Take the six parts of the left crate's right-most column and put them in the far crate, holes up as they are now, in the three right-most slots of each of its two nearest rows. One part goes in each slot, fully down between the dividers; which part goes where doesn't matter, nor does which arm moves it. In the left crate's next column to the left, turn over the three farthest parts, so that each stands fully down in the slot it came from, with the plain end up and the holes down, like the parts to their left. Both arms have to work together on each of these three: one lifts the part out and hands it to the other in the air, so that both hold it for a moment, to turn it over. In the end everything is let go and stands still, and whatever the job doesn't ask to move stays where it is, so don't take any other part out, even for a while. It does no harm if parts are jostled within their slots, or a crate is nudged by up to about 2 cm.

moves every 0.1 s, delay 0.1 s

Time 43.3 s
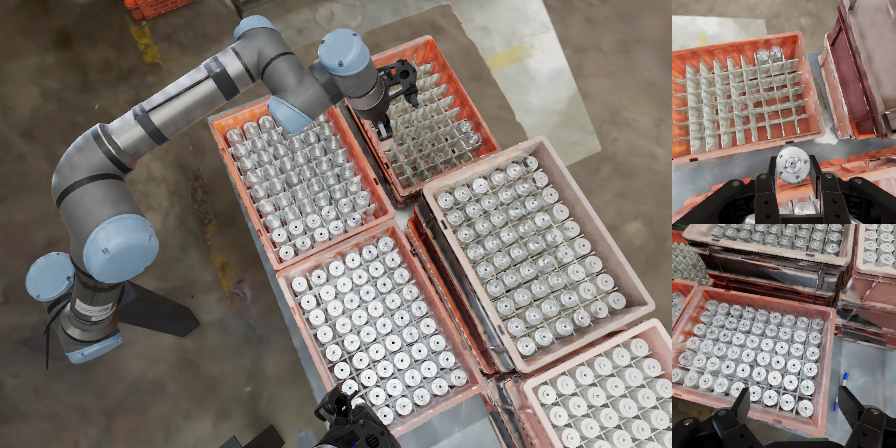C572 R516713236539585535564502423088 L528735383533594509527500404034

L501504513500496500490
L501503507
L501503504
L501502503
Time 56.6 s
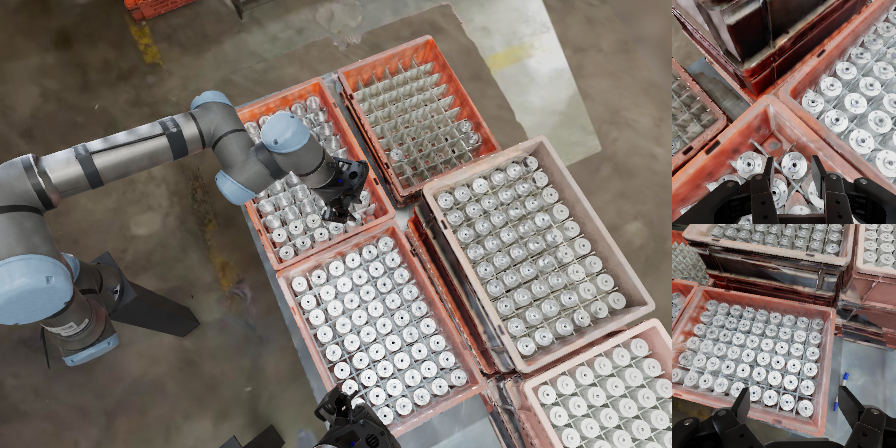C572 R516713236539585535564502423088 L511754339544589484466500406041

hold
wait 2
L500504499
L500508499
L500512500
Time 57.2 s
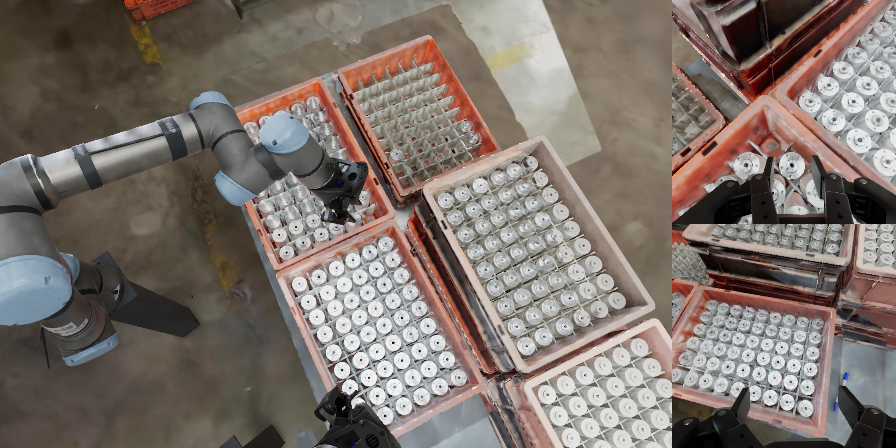C572 R516713236539585535564502423088 L511754338544588484465500406041

L500515500
L500517500
L500518499
L501517499
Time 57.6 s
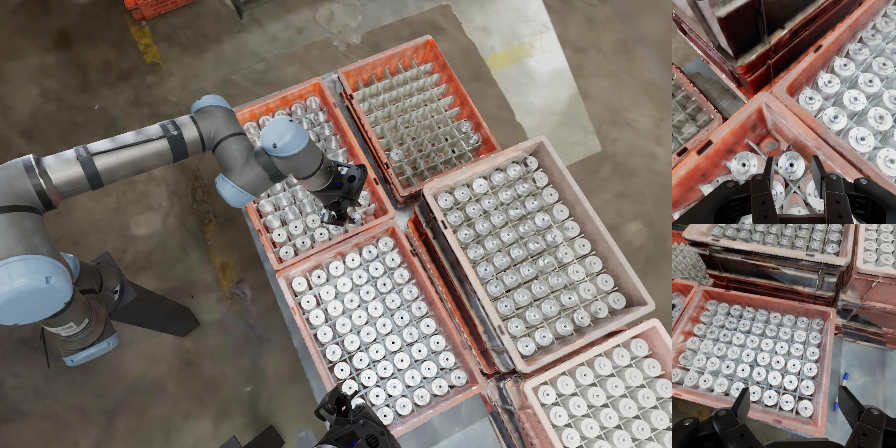C572 R516713236539585535564502423088 L511757338544588484465500406041

L501514499
L501513499
L501513500
L501512500
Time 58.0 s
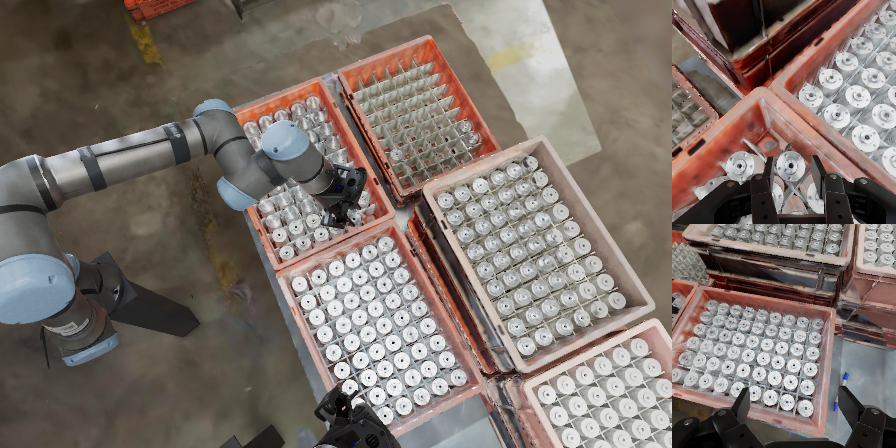C572 R516713236539585535564502423088 L511760338544588484465500406041

L500512501
L500511501
L500510501
L500509501
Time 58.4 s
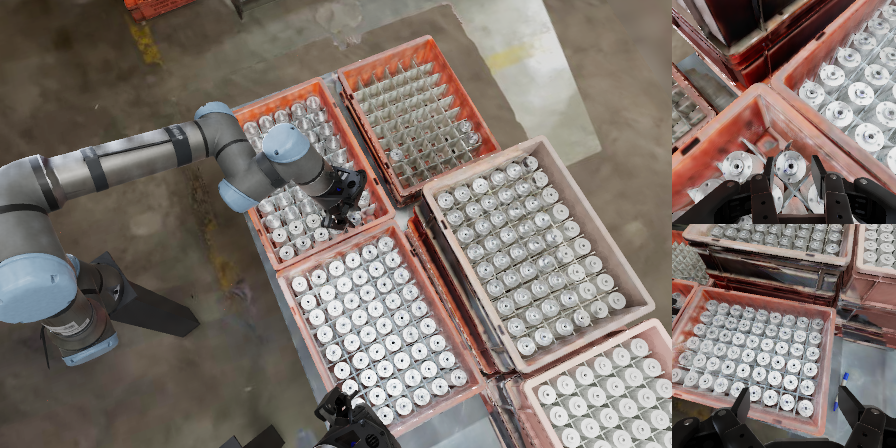C572 R516713236539585535564502423088 L511762337544588484465500406041

L501508501
L501508501
L501507501
L500507501
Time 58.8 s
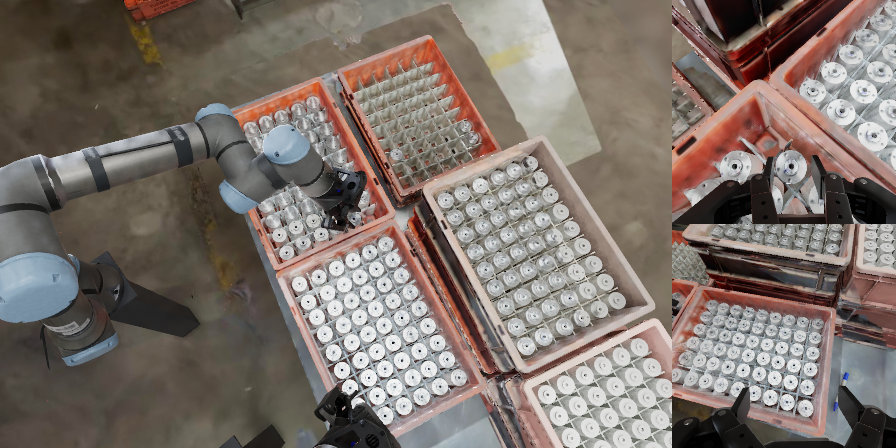C572 R516713236539585535564502423088 L511764337544588484465500406041

L500507501
L500506501
L500506501
L500506501
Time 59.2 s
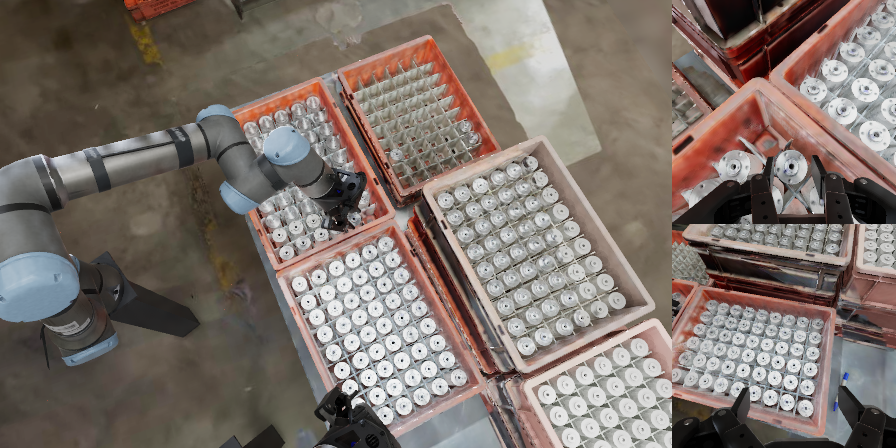C572 R516713236539585535564502423088 L511765337544588484465500406041

L500506501
L500506501
L501506501
L501507501
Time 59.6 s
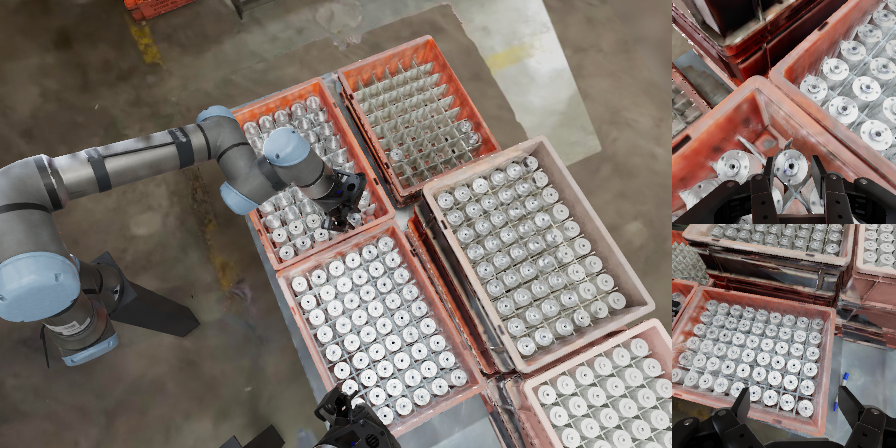C572 R516713236539585535564502423088 L511766337544588484465500406041

L501507501
L500506501
L500505501
L500504500
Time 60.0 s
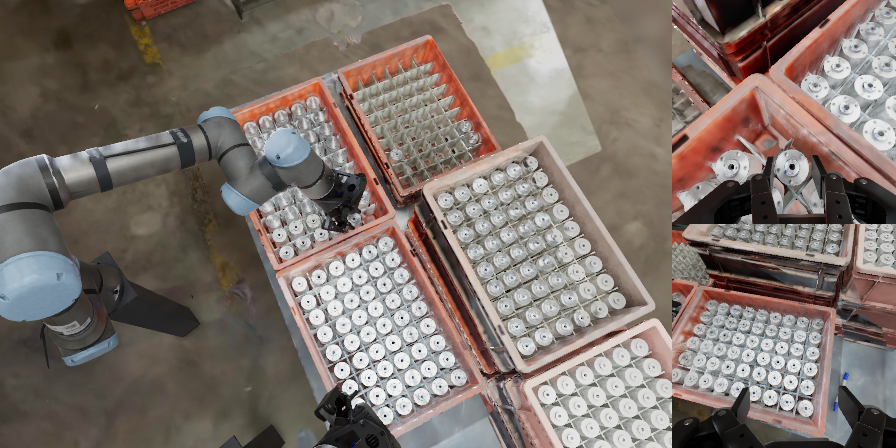C572 R516713236539585535564502423088 L511767338544588484465500406041

L500503501
L500503501
L500502501
L500502501
L500502501
L500502501
L500502501
L500502501
L500502501
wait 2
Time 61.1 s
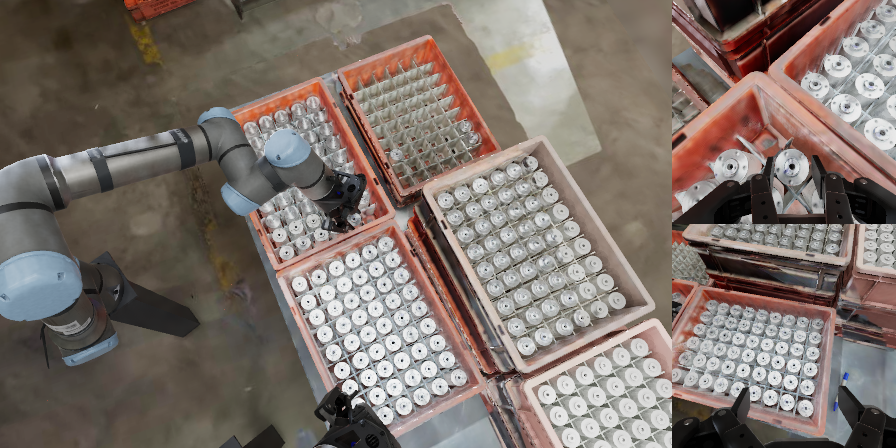C572 R516713236539585535564502423088 L511767338544588484465500406041

hold
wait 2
L500500499500500500460
L500500499500500500460
L500500499500500500460
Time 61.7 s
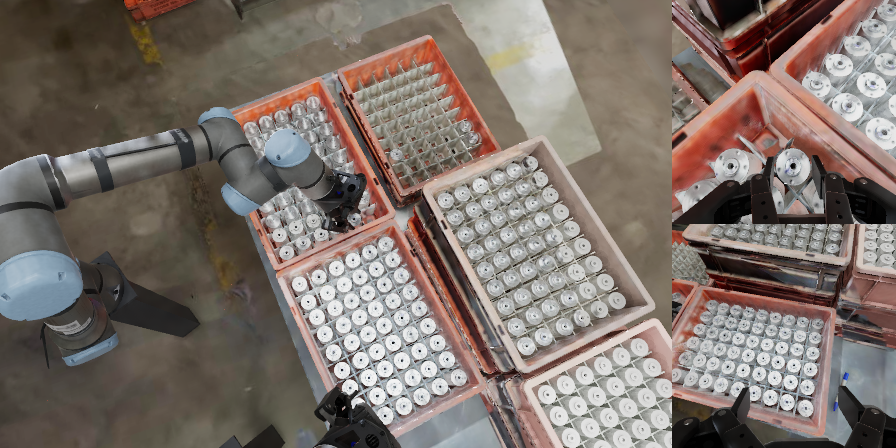C572 R516713236539585535564502423088 L511768338544588484465500406041

hold
L500496499500500500466
L500492499500500500466
L500480499500500500466
L500468499
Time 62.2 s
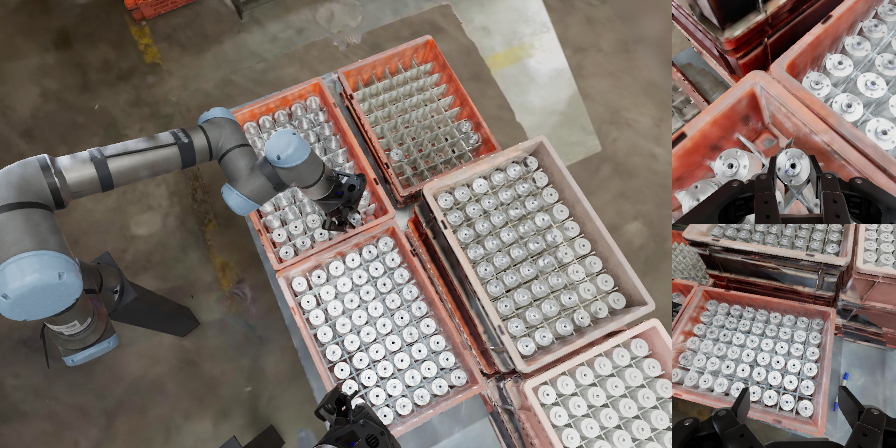C572 R516713236539585535564502423088 L511767338544588484465500406035

L501449500
L501435500
L501424500
L500418500
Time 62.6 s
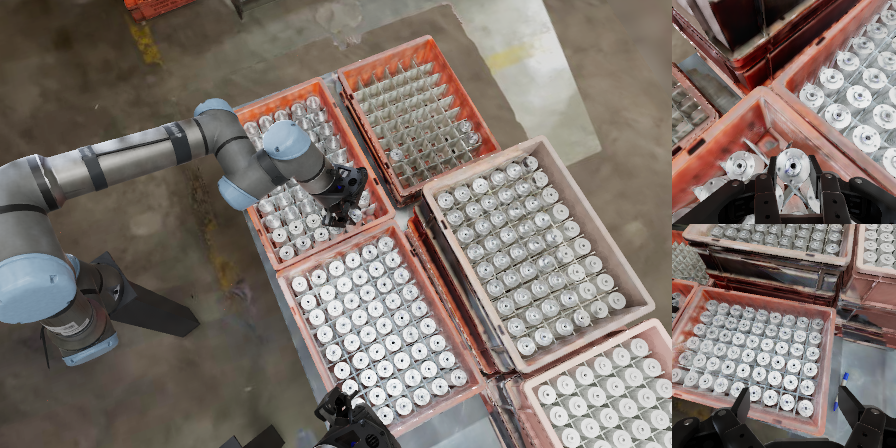C572 R516713236539585535564502423088 L511758338543589484465500406035

L505416504
L509416507
L518420515
L526425522
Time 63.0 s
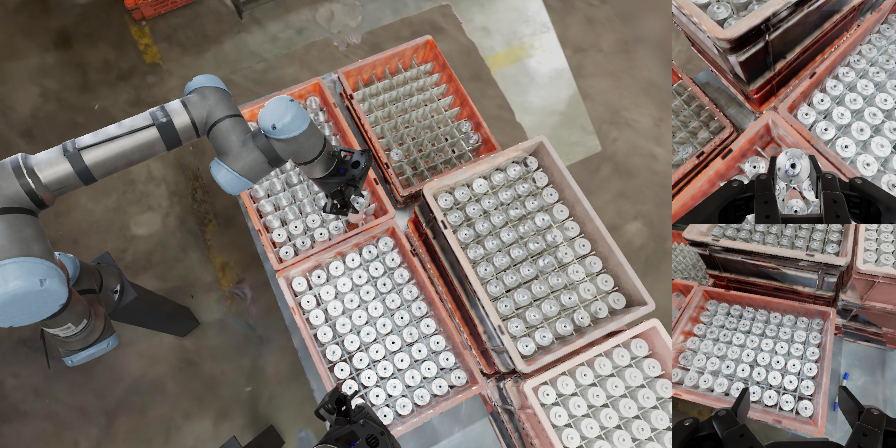C572 R516713236539585535564502423088 L512738339544588484465500406035

L533430528
L537433532
L529449525
L520465517
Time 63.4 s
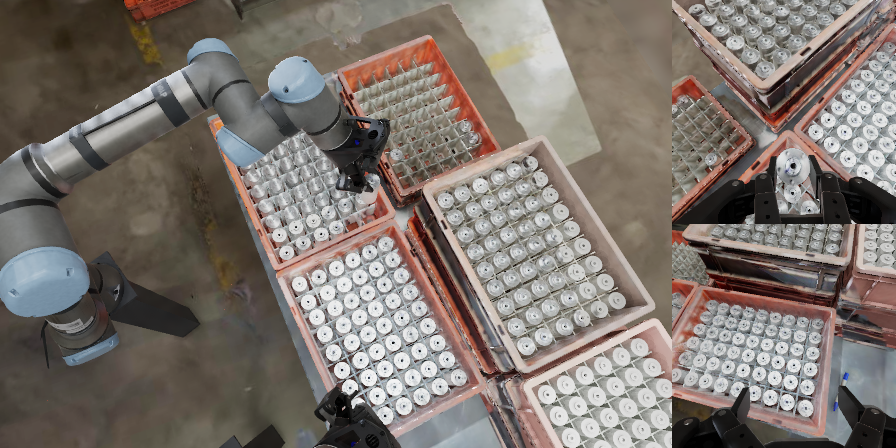C572 R516713236539585535564502423088 L520721345544588484466500406035

L511480510
L505490505
L502495502
hold
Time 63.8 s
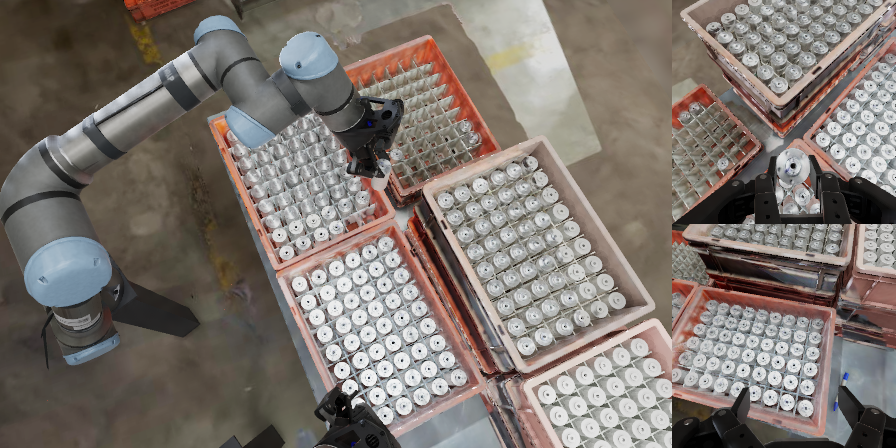C572 R516713236539585535564502423088 L523715348544589484465500406035

hold
L498501498
L498502498
L498502498
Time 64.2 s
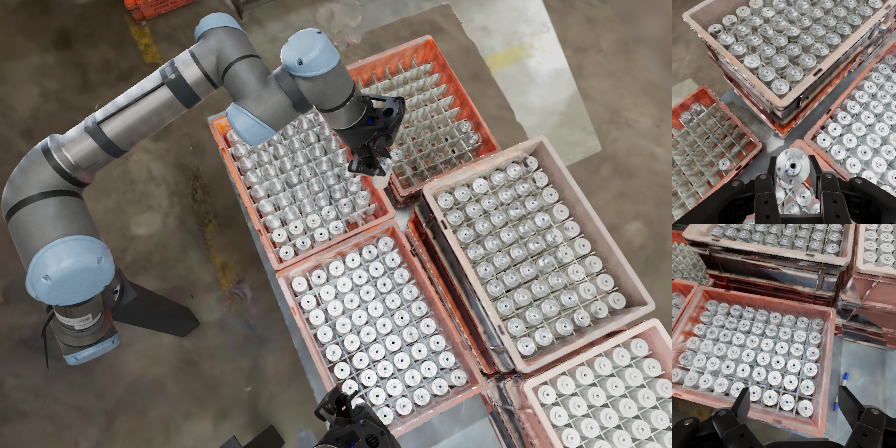C572 R516713236539585535564502423088 L524714349543589484465500406035

L498501498
L498499498
hold
hold
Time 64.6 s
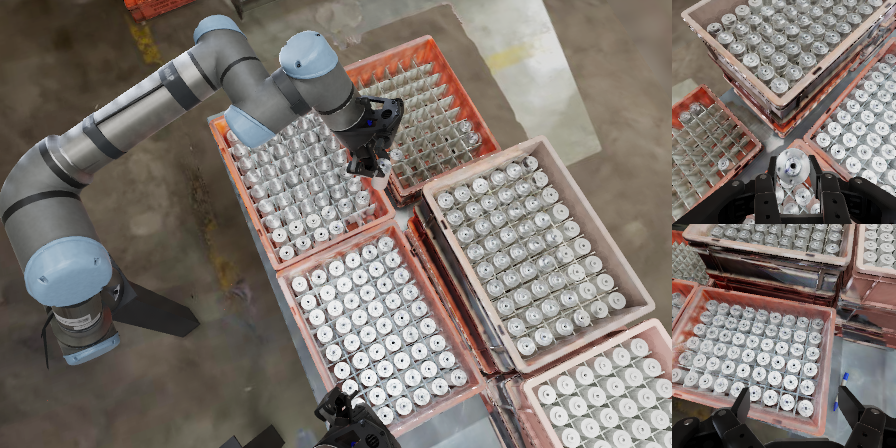C572 R516713236539585535564502423088 L523715348544588484465500406035

hold
hold
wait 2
L506505505
L521517515500502500490
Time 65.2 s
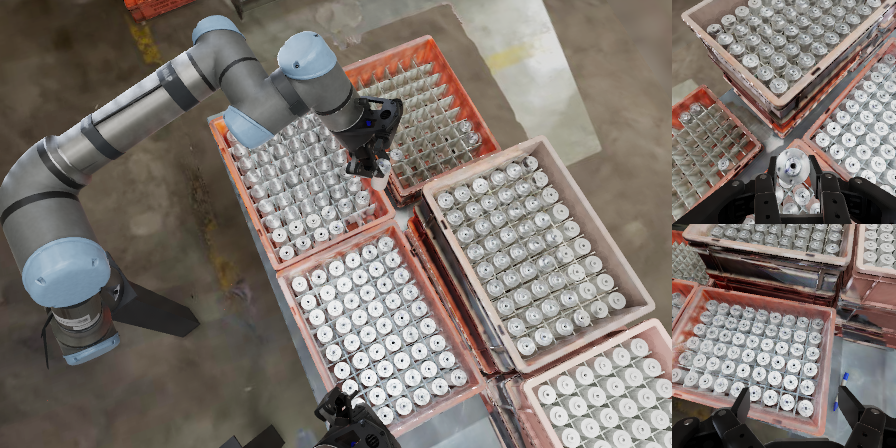C572 R516713236539585535564502423088 L523714348544588484465500406035

L541537530500504500490
L561560547500507500490
L577584561500509500490
L563572551500508500490
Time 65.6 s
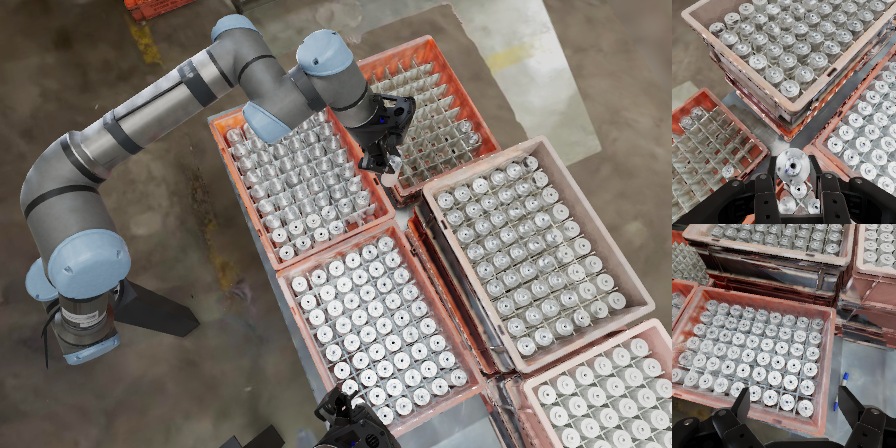C572 R516713236539585535564502423088 L531721354543588482463500407035

L566588555500509500490
L563600555500509500490
L549582543500507500490
L546590543500507500490
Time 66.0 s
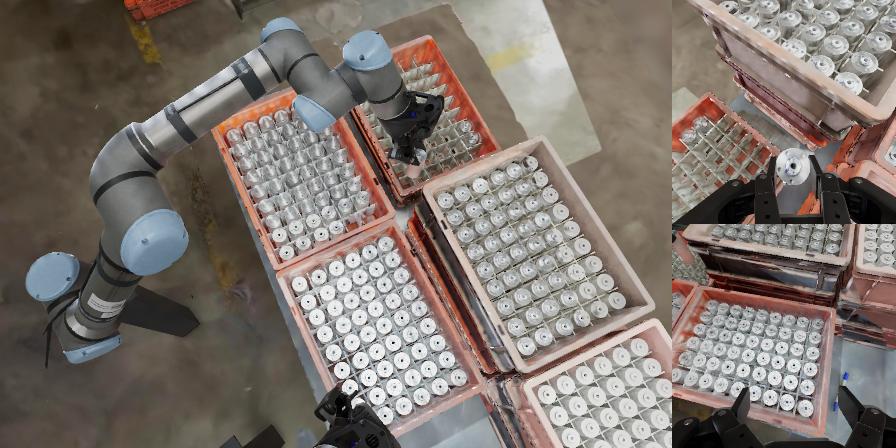C572 R516713236539585535564502423088 L548741367542588479456500410035

L539585538500507500490
L531573531500506500490
L521554522500504500490
L512535514
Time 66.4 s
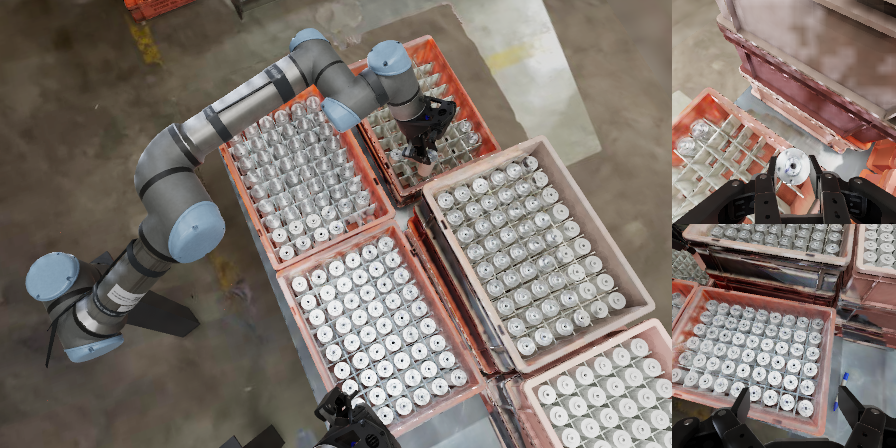C572 R516713236539585535564502423088 L558761376541588477451500413035

L506520508
L503511505
L501506503
L501504502
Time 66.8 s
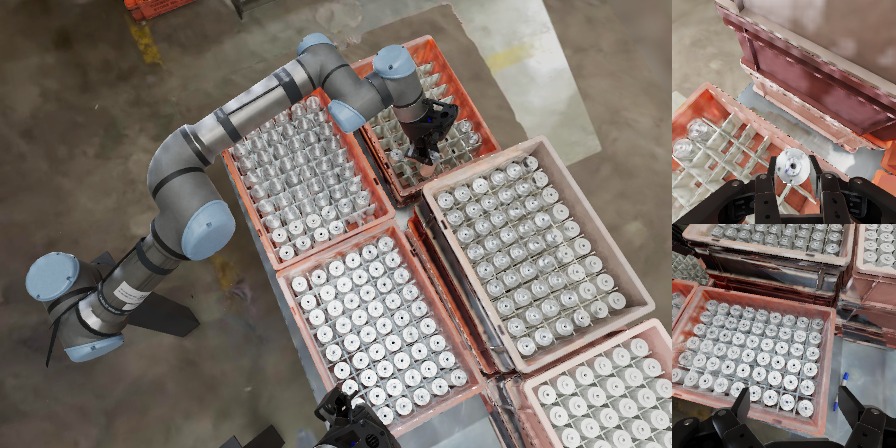C572 R516713236539585535564502423088 L560767378541588476450500414035

L500503501
L500503501
L500503501
L500503501
L500503501
L500503501
L500503501
L500502501
L500502501
hold
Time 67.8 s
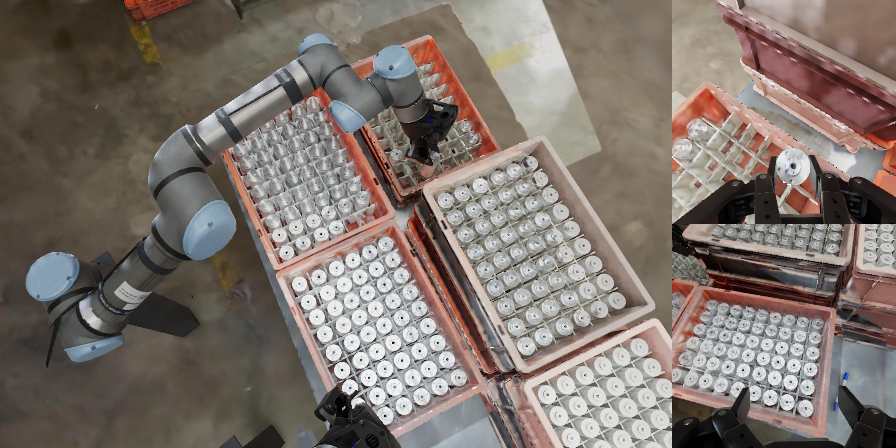C572 R516713236539585535564502423088 L560767378541588476450500414035

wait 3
L499504500
L499508500
L499511500
L499512500
L499511500
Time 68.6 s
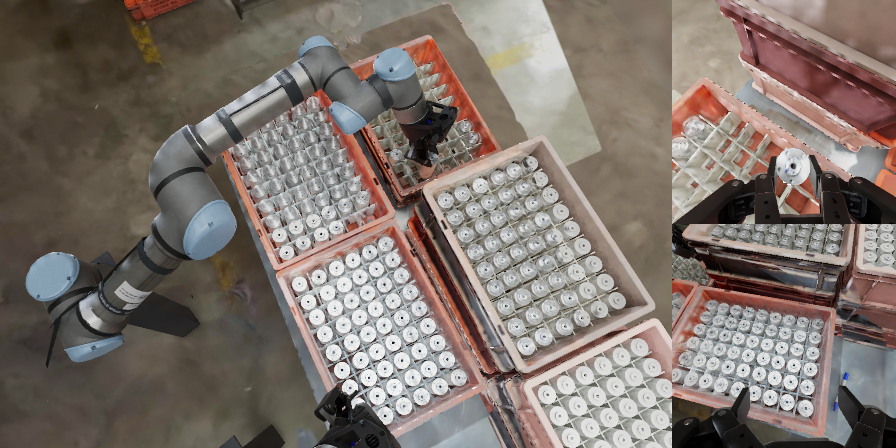C572 R516713236539585535564502423088 L560770379540588476450500414035

L499511500
L499512500
L499512500
L500512500
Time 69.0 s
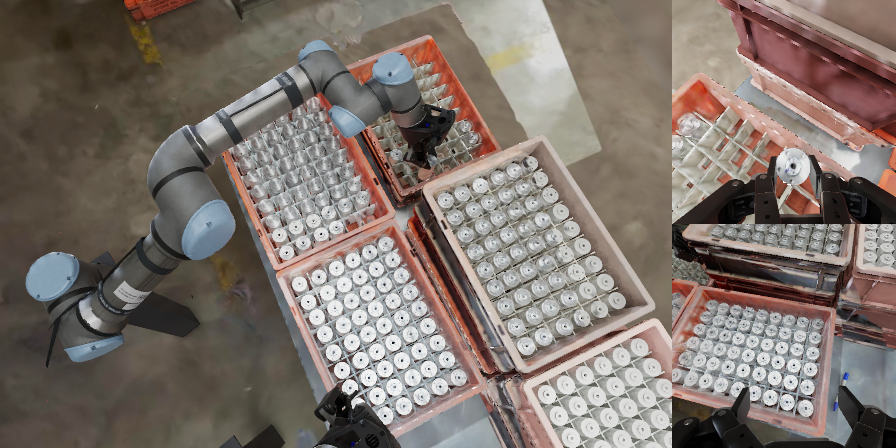C572 R516713236539585535564502423088 L560774379540588476450500414035

L500512500
L500512500
L500511500
L500512500
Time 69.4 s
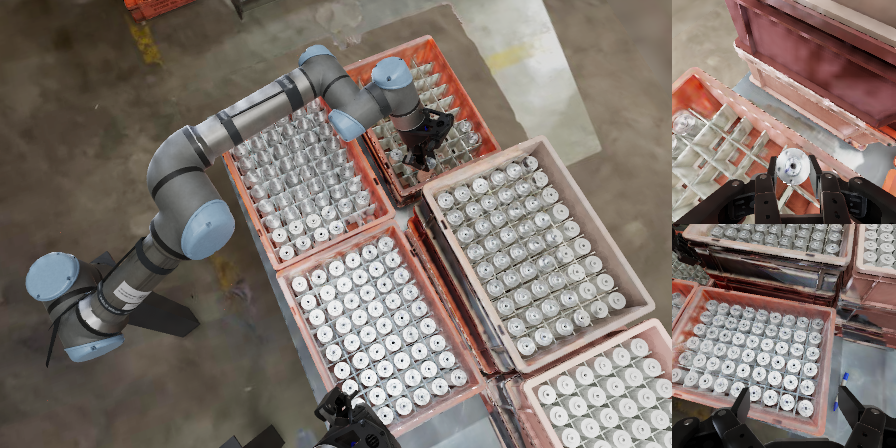C572 R516713236539585535564502423088 L560777379540588476450500414035

L500512500
L500512500
L500512501
L500513501
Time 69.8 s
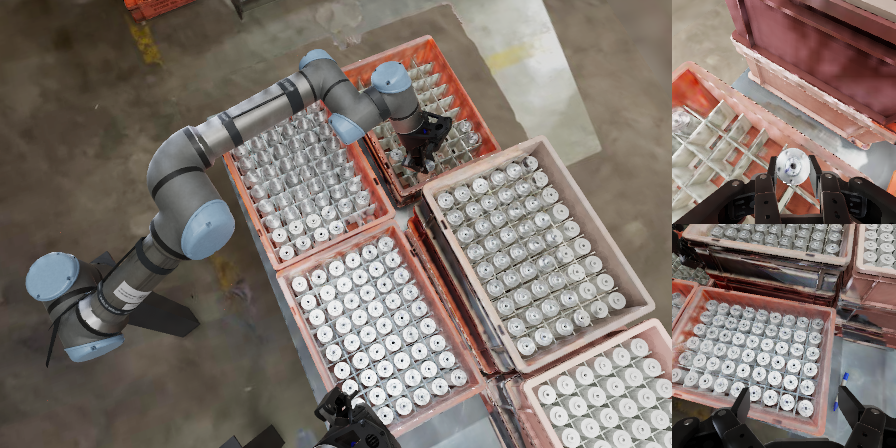C572 R516713236539585535564502423088 L560781379540588476450500414035

L500513501
L500514501
L500515501
L500515500
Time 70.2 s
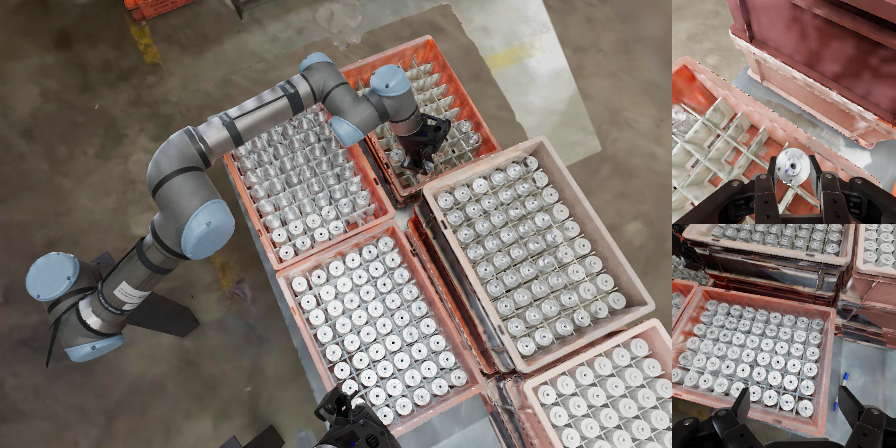C572 R516713236539585535564502423088 L560784379541588476450500414035

L500514500
L500513500
L500512500
L500511500
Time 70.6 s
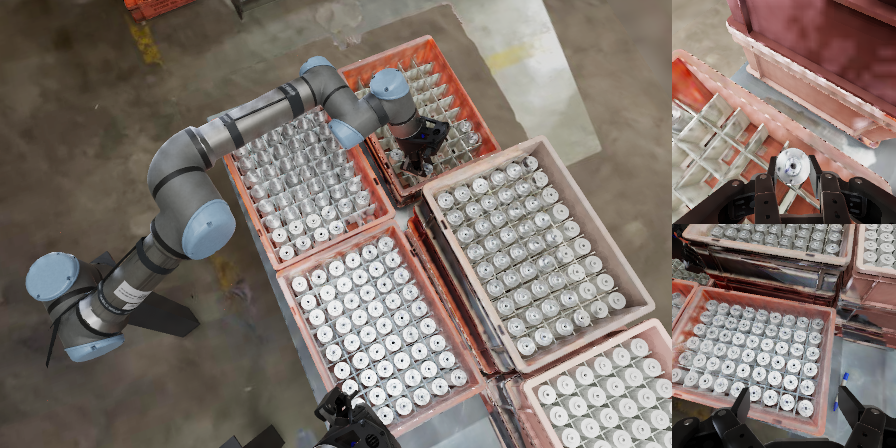C572 R516713236539585535564502423088 L560787379541588476450500414035

L500510500
L499510500
L499509500
L499508500
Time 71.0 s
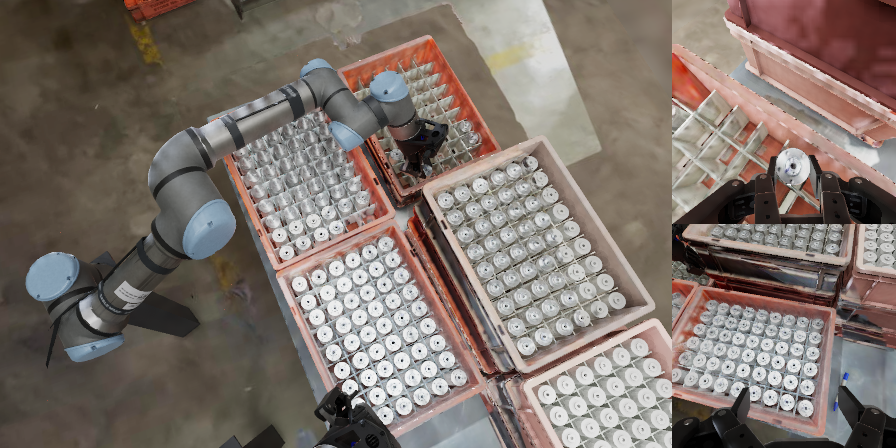C572 R516713236539585535564502423088 L560789379541588476450500414035

L500507500
L500507500
L500506500
L500506500
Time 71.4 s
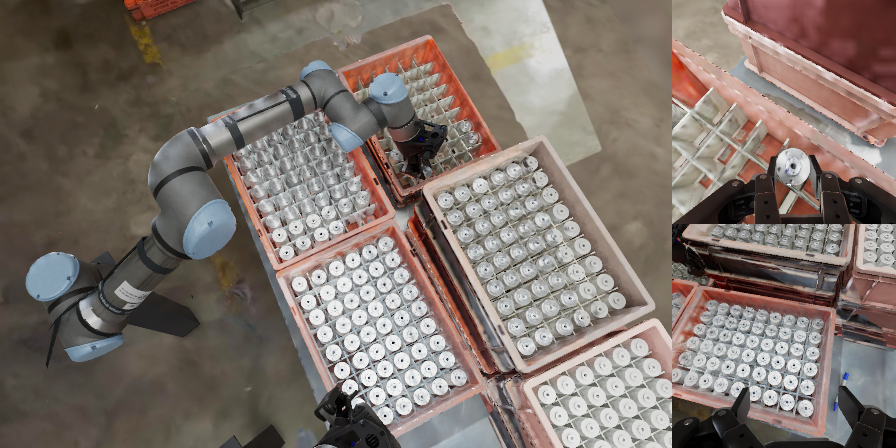C572 R516713236539585535564502423088 L560791379541588476450500414035

L500505499
L500505499
L500505499
L500505500
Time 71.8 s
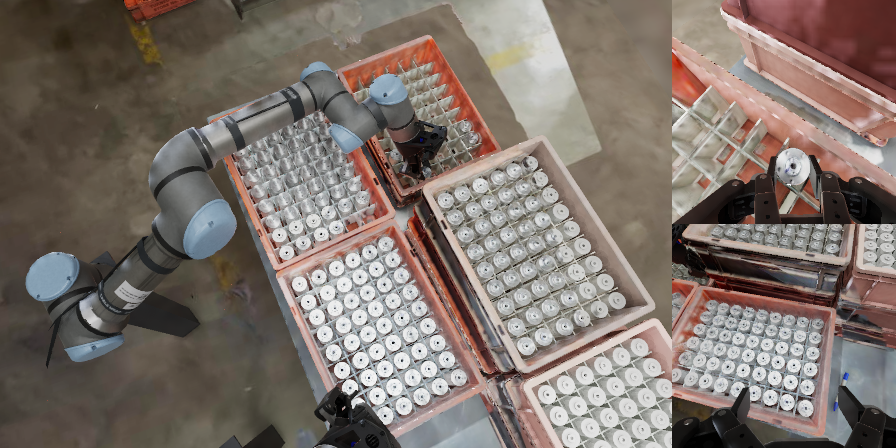C572 R516713236539585535564502423088 L560792379541588476450500414035

L500505500
L500505500
L500505499
L500505499
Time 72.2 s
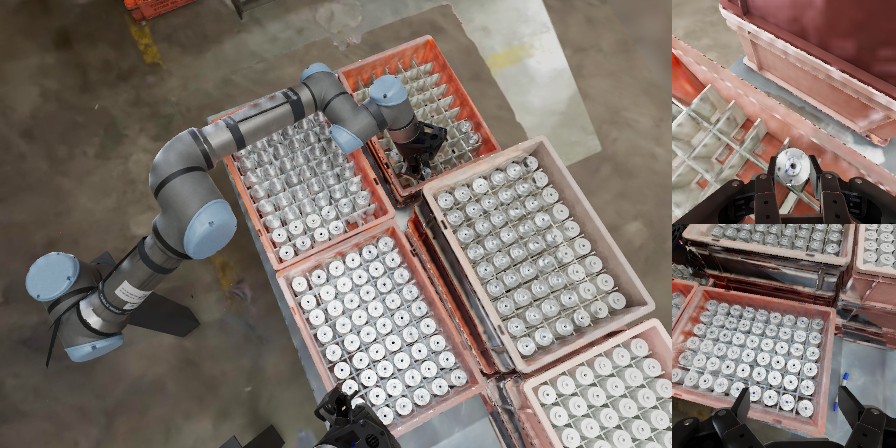C572 R516713236539585535564502423088 L560793379541588476450500414035

L500505499
L500504499
L500503499
L500502500
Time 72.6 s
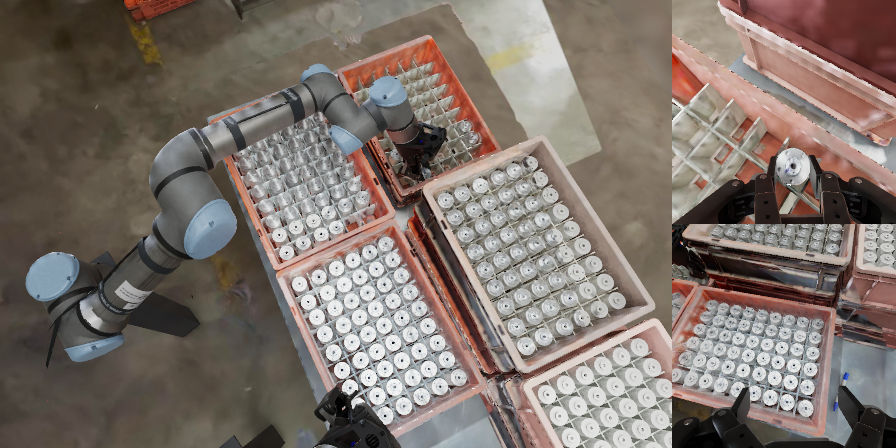C572 R516713236539585535564502423088 L560794379541588476450500414035

hold
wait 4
L500500500500500500514
L500500500500500500507
L500499500500500500507
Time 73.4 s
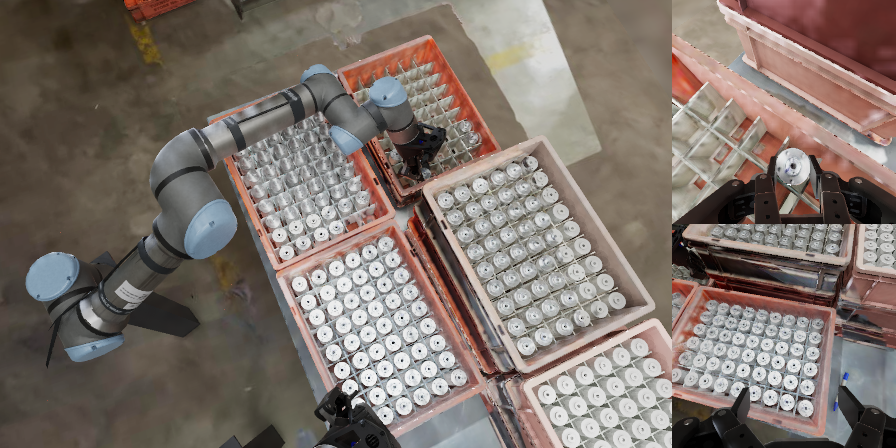C572 R516713236539585535564502423088 L560794379541588476450500414035

L500499500500500500507
L500497500
L500494500
L500483500
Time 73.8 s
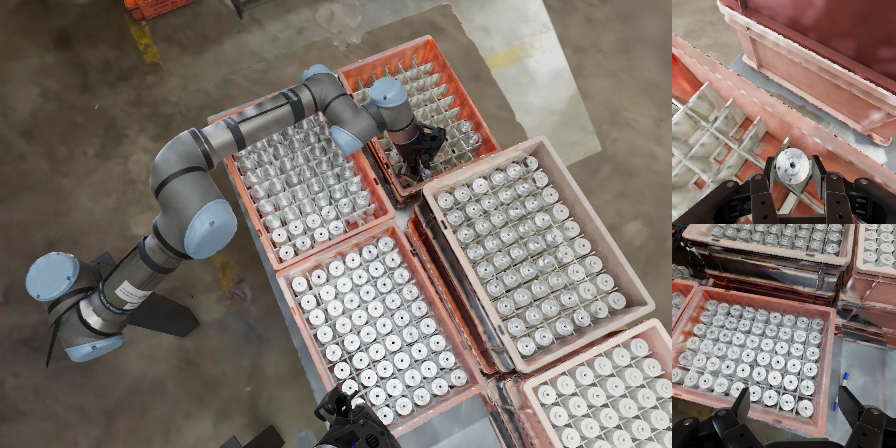C572 R516713236539585535564502423088 L560794379541588476450500414041

L500473500
L498455498
L496439497
L487431490
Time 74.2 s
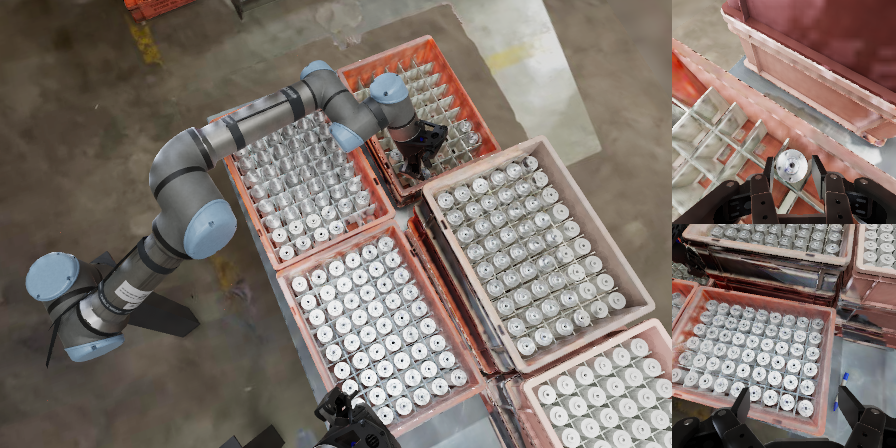C572 R516713236539585535564502423088 L560789379540588476450500414041

L479429483
L471430477
L465432472
L461434469
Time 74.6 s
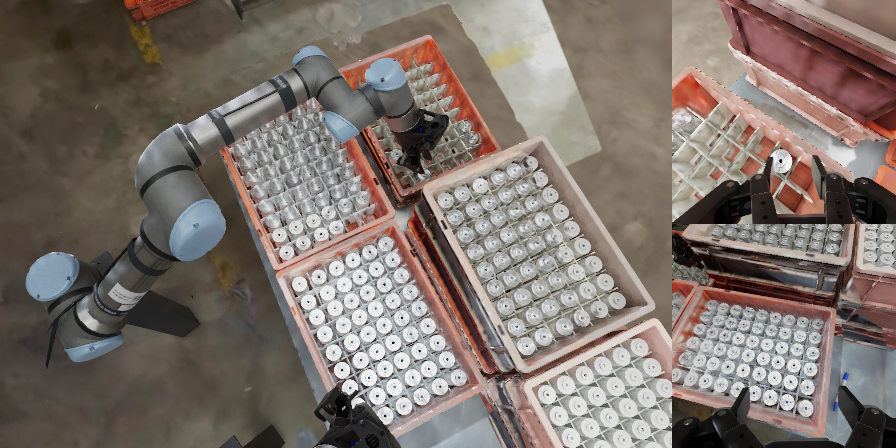C572 R516713236539585535564502423088 L556773376541588476450500414041

L459435468
L468450475
L478466482
L487480489
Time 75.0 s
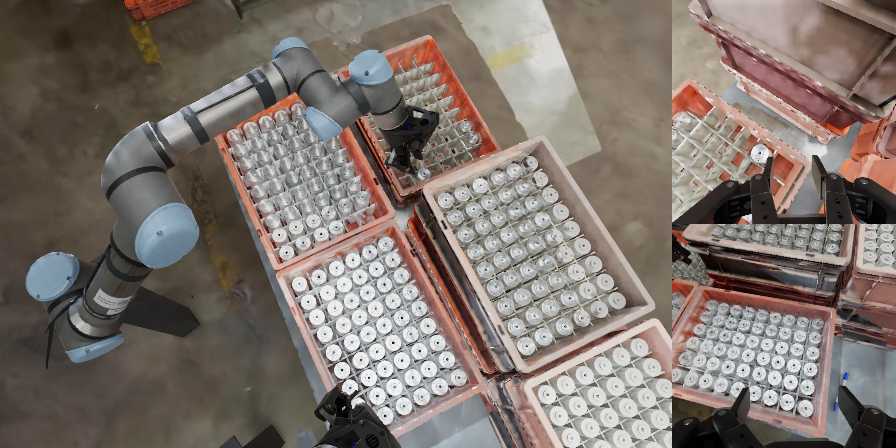C572 R516713236539585535564502423088 L547759369541588476450500414041

L493489494
L496494497
L498496498
L499497499
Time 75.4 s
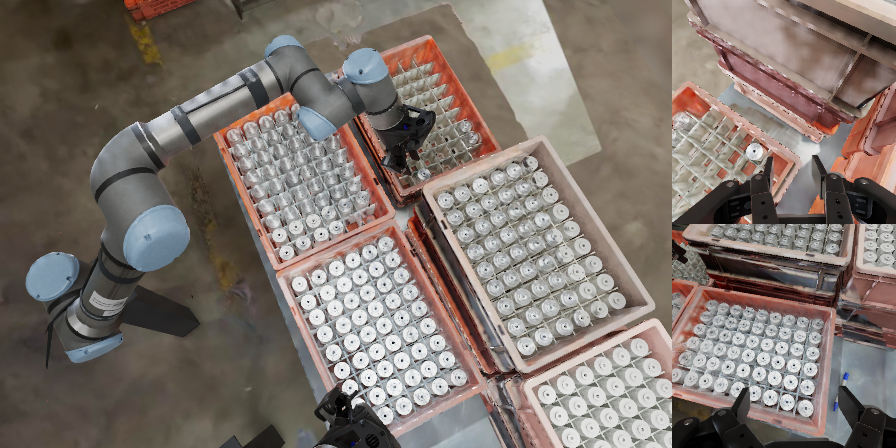C572 R516713236539585535564502423088 L545755368541588476450500414041

hold
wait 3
L498499498
L490496491500498501500
L479493480500497501500
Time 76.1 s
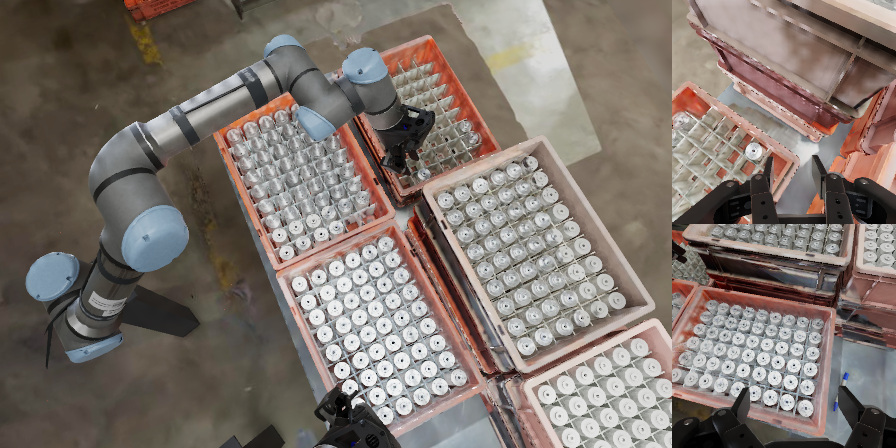C572 R516713236539585535564502423088 L544755367540588476450500414041

L464490468501495502500
L449489456501493503500
L435490446502492503500
L423494438502491504500
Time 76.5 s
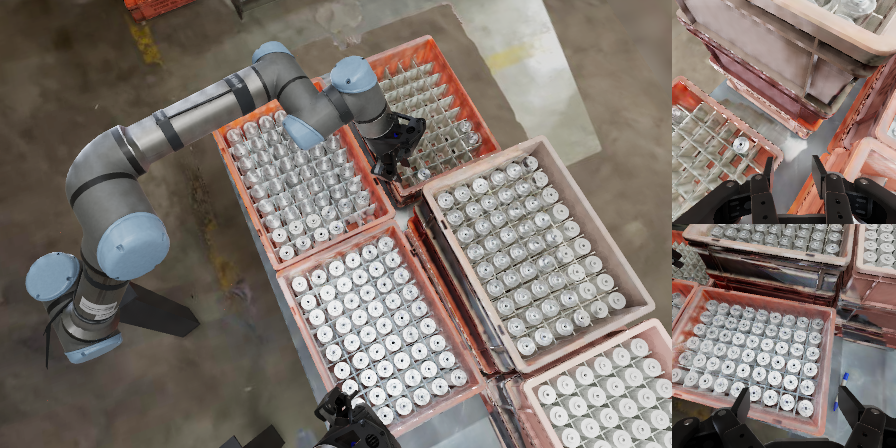C572 R516713236539585535564502423088 L537752360540589478453499412041

L415499434502491503500
L412505434502491503500
L415509439502491503500
L425512448501492502500
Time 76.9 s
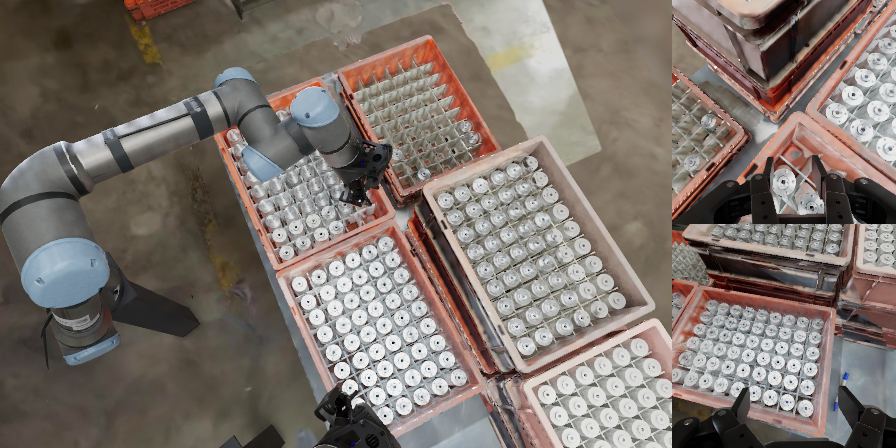C572 R516713236539585535564502423088 L518751345539591483460500408041

L442511461501494502500
L461509474500496501500
L477506485
L488504492
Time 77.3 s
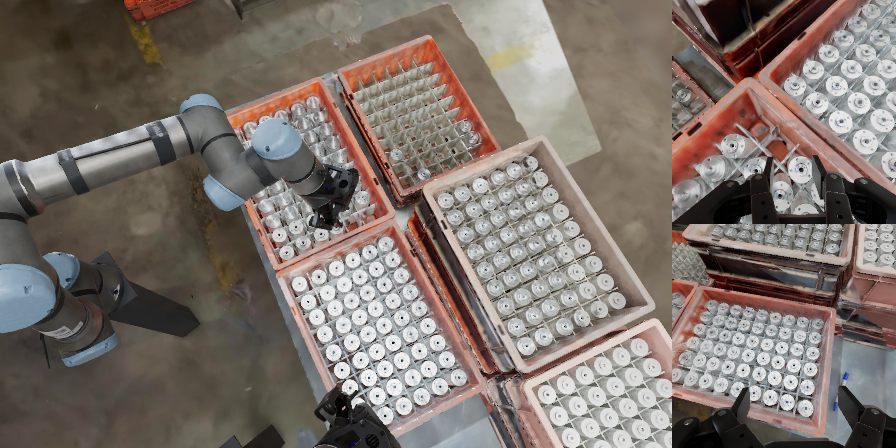C572 R516713236539585535564502423088 L503754335538591485465500406041

L495502497
L498501499
hold
hold
